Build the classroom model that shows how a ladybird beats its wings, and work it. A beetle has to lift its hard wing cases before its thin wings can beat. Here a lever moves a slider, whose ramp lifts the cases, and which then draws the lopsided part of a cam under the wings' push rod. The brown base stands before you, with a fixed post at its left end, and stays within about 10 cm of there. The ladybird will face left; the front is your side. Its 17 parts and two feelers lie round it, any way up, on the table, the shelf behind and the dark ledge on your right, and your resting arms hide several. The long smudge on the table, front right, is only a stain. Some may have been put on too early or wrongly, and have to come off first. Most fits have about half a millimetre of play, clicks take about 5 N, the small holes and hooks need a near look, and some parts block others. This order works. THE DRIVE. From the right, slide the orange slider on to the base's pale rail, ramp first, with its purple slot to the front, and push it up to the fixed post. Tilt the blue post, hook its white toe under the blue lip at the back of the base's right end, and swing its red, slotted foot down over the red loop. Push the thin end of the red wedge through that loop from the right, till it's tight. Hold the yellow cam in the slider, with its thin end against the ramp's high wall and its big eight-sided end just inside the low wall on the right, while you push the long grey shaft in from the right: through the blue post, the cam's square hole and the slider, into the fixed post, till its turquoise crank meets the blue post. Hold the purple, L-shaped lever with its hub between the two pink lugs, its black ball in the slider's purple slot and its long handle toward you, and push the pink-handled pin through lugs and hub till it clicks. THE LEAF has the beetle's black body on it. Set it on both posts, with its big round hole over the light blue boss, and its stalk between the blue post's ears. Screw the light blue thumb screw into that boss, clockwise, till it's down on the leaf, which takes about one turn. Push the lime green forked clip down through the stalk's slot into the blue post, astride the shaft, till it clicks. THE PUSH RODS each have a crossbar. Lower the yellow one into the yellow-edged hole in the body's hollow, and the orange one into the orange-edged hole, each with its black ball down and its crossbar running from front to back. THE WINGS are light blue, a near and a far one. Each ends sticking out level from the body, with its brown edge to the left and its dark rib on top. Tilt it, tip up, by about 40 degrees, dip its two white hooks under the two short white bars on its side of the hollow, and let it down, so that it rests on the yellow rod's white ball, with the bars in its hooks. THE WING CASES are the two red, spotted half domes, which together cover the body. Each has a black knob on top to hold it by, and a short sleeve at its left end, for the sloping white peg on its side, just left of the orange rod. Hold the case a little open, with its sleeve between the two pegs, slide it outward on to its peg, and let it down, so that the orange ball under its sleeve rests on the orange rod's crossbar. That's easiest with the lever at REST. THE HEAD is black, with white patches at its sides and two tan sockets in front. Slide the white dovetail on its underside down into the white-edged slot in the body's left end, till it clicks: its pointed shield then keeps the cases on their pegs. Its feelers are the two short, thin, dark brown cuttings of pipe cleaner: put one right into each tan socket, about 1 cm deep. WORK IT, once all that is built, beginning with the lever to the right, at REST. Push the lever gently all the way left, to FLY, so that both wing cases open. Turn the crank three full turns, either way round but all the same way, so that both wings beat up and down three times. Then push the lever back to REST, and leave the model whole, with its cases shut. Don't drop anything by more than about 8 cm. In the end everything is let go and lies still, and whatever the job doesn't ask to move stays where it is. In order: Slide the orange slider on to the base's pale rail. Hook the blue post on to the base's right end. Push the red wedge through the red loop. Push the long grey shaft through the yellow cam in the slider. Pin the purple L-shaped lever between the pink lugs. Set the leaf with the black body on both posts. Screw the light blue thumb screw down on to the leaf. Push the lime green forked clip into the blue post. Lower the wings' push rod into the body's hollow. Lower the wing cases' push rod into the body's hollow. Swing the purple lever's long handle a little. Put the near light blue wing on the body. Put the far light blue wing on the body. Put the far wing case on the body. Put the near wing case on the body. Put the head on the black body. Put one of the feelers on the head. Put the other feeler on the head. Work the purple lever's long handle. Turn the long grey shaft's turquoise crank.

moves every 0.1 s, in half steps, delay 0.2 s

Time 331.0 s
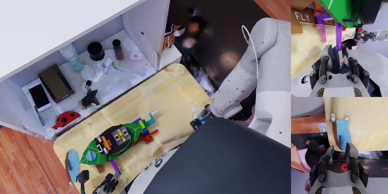C573 R572778313498600499445500584033e583640335 L468766250549552570546416530037e410660214

L507506507
L506506509e501504496
L506506509e501504496
L501502506500500500495
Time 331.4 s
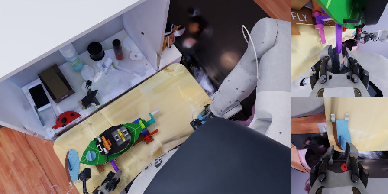C573 R572778313498600499445500584033e583640335 L470768252549552570546416530037e411662215

L500502500498500499495
L500500500500500500490
L502498501500500500490
L502498501500500500490
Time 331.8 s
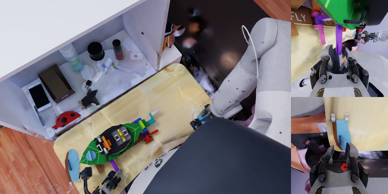C573 R572778313498600499445500584033e583640335 L470768252549552570546417530032e411662215

L503498499500500500490
L500498500500500500490
L500498500500500500490
L500500500500500500492
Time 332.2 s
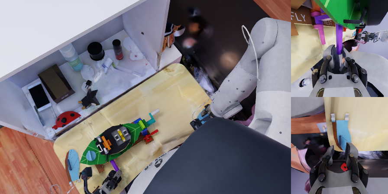C573 R572778313498600499445500584033e583640335 L470768252549552570546417530019e411662215

L500500500500500500495
L500500500500500500495
L500500500500500500505
hold
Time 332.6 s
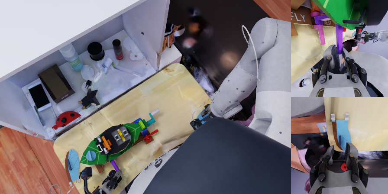C573 R572778313498600499445500584033e583640335 L470768253549552570546417530017e411662215

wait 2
L508502506497500505500
L517504511493500510500
L522504514493502510500
L523504516493502510500
L522506514495500511500
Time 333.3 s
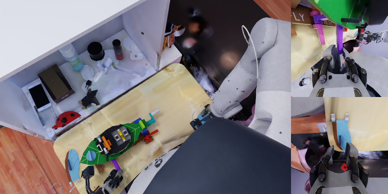C573 R572778313498600499445500584033e583640335 L472769253546557568550420533018e411662217

L518506512497500508500
L513504509498500503500
L512504508498500503500
L511504505497500505500
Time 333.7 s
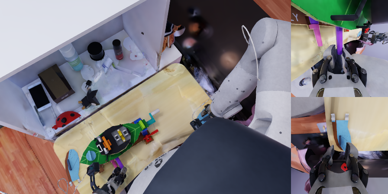C573 R572778313498600499445500584033e583640335 L475770256543562566555425535018e412661220

L511504505
L510504507498500503500
L512506508
L513506506498500503500
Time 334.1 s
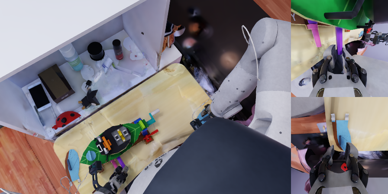C573 R572778313498600499445500584033e583640335 L477771257540565565557427537018e413662222

L508504503
L504502501
L504500501
L504500501
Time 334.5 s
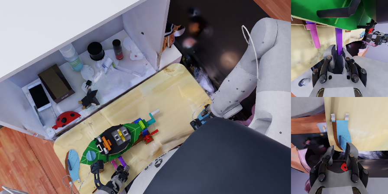C573 R572778313498600499445500584033e583640335 L478772258539566564559429538017e414662223

L504500501
L504500501
L504500501
L504500501
L504500501
L504500501
L504500501
L504502501
L504502501
L503500499498500499490
L502500501
L502500501500500500517
L500500500500500500517
L500500500500500500514
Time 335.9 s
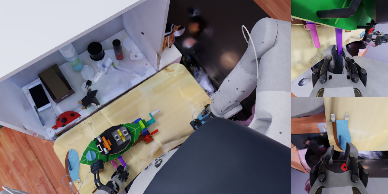C573 R572778313498600499445500584033e583640335 L478772258539566564559429538018e414662223

hold
hold
hold
hold
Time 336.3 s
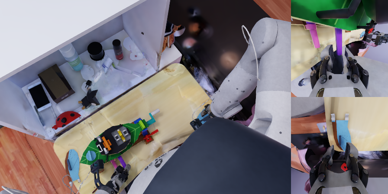C573 R572778313498600499445500584033e583640335 L478772258539566564559429538033e414662223

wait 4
L495490489
L488478478
L476460467501502503500
L471446461499504504500
L459434475496514514500
L451426494494522520500
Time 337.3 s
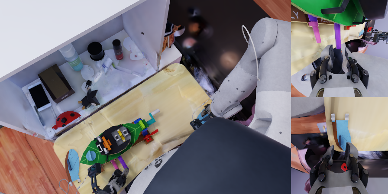C573 R572778313498600499445500584033e583640335 L476766253540566564560429537033e411656221

L440426525496524524500
L432436536496524524500
L434452545497524522500
L436464549497520519500
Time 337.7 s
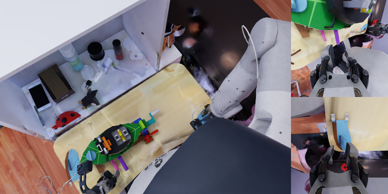C573 R572778313498600499445500584033e583640335 L466753252539574554573439530033e408636221

L449474540498516518500
L453482538499514516500
L458490530498514513500e511470505
L461492529499512512500e508478503
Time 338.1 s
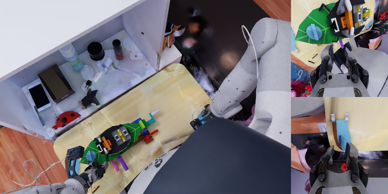C573 R572778313498600499445500584033e583640335 L456747260537581546584450521033e411620225

L468492527499508509500
L481494518501504506500
L484496516502504504500
L485498512499506504500
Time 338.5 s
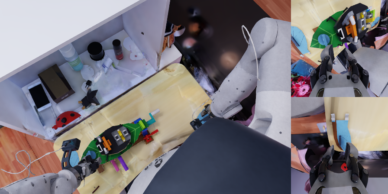C573 R572778313498600499445500584033e583640335 L450746264534584542588456515033e413616226

L483498515499506504500
L486498514499504504500
L485498512
L485498512499504504500
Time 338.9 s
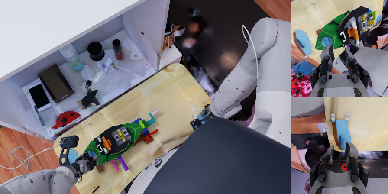C573 R572778313498600499445500584033e583640335 L447746265534585541590458513033e414615227

L485498512499504504500
L492498509
L497498505
L498498503
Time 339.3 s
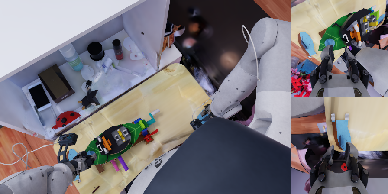C573 R572778313498600499445500584033e583640335 L445746267532586539591461511033e415614228

L498498503
L498498503
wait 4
R499518502
R499530502
R500524500
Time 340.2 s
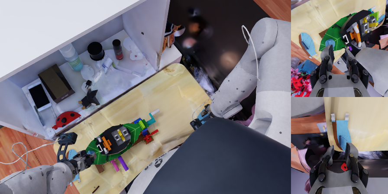C573 R571779313498600499445500584033e583640335 L445746267532586539591461511033e415614228

R498520499
R498522499
R498522499
R500518500
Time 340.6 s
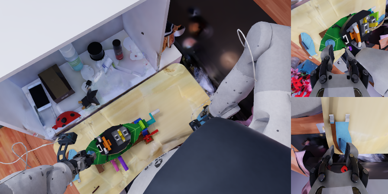C573 R571783313498600499445500584033e582645336 L445746267532586539591461511033e415614228

R500512500
R500512500
R498514499
R497514501
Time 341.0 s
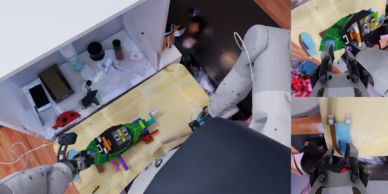C573 R571787313498600499445500584033e582648336 L445746267532586539591461511033e415614228

R500508500
hold
R500500500500500500467
R500500500500500500467
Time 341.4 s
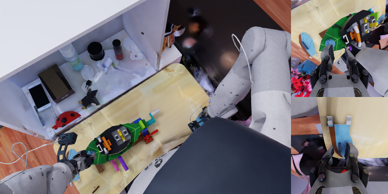C573 R571789313498600499445500584033e581650336 L445746267532586539591461511033e415614228

R500500500500500500479
R500500500500500500494
R500500500500500500494
R500500500500500500494
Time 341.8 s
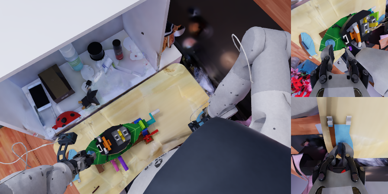C573 R571789313498600499445500584007e581649336 L445746267532586539591461511033e415614228

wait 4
R500484500
R500468500
R508442506499504497494
R518426512498506496494
R518410517498518492494
R513402516497530486494
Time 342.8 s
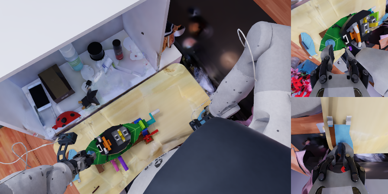C573 R572781314499600498446501584007e583642335 L445746267532586539591461511033e415614228

R493398510497532483494e502400475
R481398507497532483494e491404470
R465400498498530484494
R457402493498530484494
